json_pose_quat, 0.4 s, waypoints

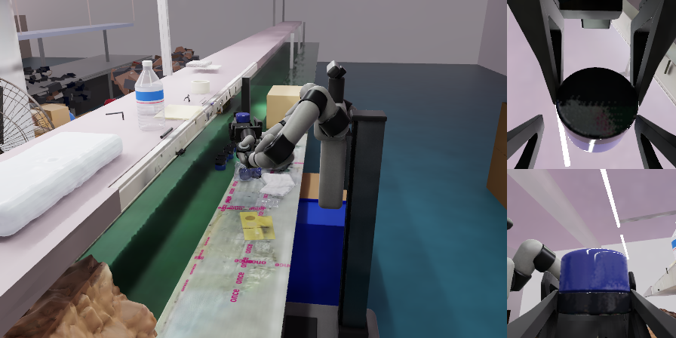R 361 -106 360, -23 67 71, 95 32 0, 57. L 348 -84 380, 27 -86 43, 95 30 -1, 77. Camera 41 1729 834, 14 -93 -34, -99 -15 0
{"right": {"position": [0.361, -0.106, 0.360], "rotation": [0.749, -0.224, -0.312, -0.540], "gripper": 0.057}, "left": {"position": [0.348, -0.084, 0.380], "rotation": [0.680, 0.315, 0.433, -0.502], "gripper": 0.077}}

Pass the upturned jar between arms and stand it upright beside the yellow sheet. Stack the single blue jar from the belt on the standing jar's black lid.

{"right": {"rotation": [0.750, -0.224, -0.311, -0.540], "gripper": 0.045}, "left": {"position": [0.356, -0.092, 0.385], "rotation": [0.683, 0.316, 0.436, -0.494], "gripper": 0.045}}
